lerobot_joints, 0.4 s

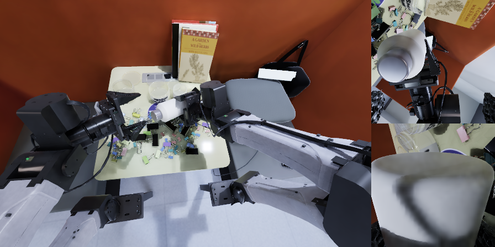R joints 22 80 36 8 -19 99, 333 -36 402, 58 58 -56, -63 -10 -77, 72. L joints -3 52 32 -7 46 -94, 269 90 500, 56 -76 -33, 51 1 86, 94. Camera 50 0 851, 41 -11 -90, -13 -99 6
{"right_j1.pos": 22.1, "right_j2.pos": 80.4, "right_j3.pos": 35.8, "right_j4.pos": 8.3, "right_j5.pos": -19.4, "right_j6.pos": 98.7, "right_grip.pos": 77, "left_j1.pos": -2.9, "left_j2.pos": 52.4, "left_j3.pos": 31.6, "left_j4.pos": -7.1, "left_j5.pos": 46.4, "left_j6.pos": -94.0, "left_grip.pos": 100}

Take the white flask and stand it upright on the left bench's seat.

{"right_j1.pos": 22.7, "right_j2.pos": 78.1, "right_j3.pos": 38.0, "right_j4.pos": 16.5, "right_j5.pos": -19.8, "right_j6.pos": 100.2, "right_grip.pos": 33, "left_j1.pos": -3.1, "left_j2.pos": 52.0, "left_j3.pos": 31.4, "left_j4.pos": -5.0, "left_j5.pos": 46.2, "left_j6.pos": -94.6, "left_grip.pos": 100}
